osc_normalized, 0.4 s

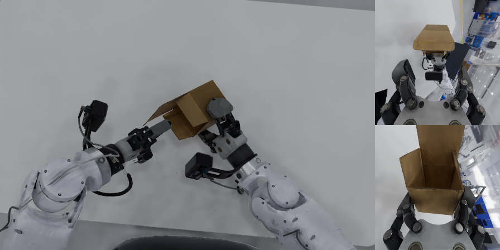R 423 -23 111, 75 66 -6, 38 -37 85, 92. L 357 73 193, 52 -67 -53, 33 -42 85, 104. Camera 214 1 1211, 16 1 -99, 7 -100 0

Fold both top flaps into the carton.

[-0.002, 0.002, 0.001, -0.003, 0.002, 0.002, 0.03, 0.134, -0.184, -0.199, 0.002, -0.018, 0.006, -0.91]
